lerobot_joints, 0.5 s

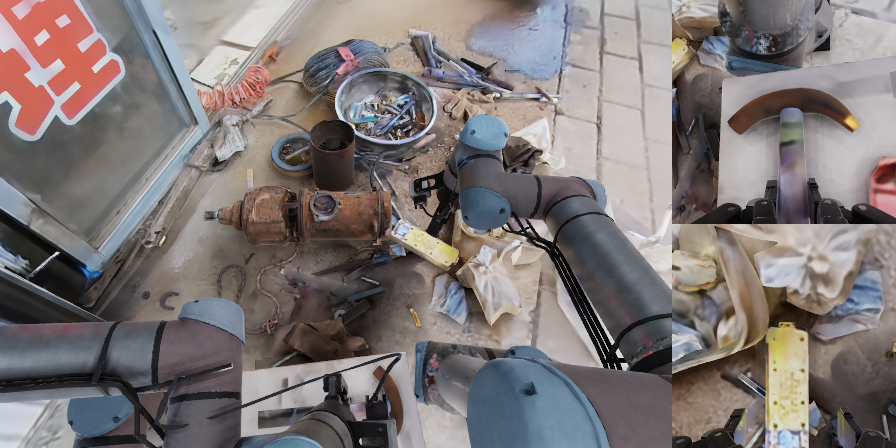R joints 81 -106 128 -113 -88 -63, 370 -297 158, 3 4 -100, -81 58 0, 76. L joints -177 -75 -117 -65 104 -175, -43 -43 262, 26 -18 -95, -97 -3 -26, 26. Camera -88 -36 924, 52 -1 -85, -4 -100 -2
{"right_j1.pos": 81.0, "right_j2.pos": -105.8, "right_j3.pos": 128.0, "right_j4.pos": -113.0, "right_j5.pos": -87.9, "right_j6.pos": -62.6, "right_grip.pos": 86, "left_j1.pos": -176.8, "left_j2.pos": -74.9, "left_j3.pos": -117.3, "left_j4.pos": -65.3, "left_j5.pos": 104.5, "left_j6.pos": -175.2, "left_grip.pos": 30}

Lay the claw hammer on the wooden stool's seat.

{"right_j1.pos": 80.9, "right_j2.pos": -106.7, "right_j3.pos": 126.4, "right_j4.pos": -110.7, "right_j5.pos": -87.9, "right_j6.pos": -62.7, "right_grip.pos": 87, "left_j1.pos": -176.8, "left_j2.pos": -75.2, "left_j3.pos": -118.2, "left_j4.pos": -64.3, "left_j5.pos": 104.4, "left_j6.pos": -175.2, "left_grip.pos": 0}
